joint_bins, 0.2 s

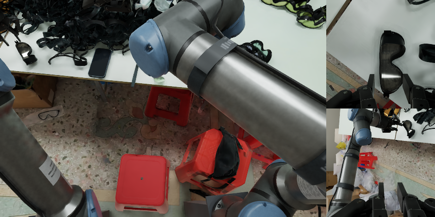R joints -52 -91 -96 -31 121 56, 495 94 488, 21 83 -52, 7 -55 -83, 21. L joints -65 -133 -63 -74 92 -6, 751 508 114, 0 3 -100, 50 -86 -2, 42. Camera 98 -20 776, 41 -10 -91, -10 -99 6

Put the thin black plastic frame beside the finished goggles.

133 111 133 129 100 130 61 128 128 128 128 128 128 121
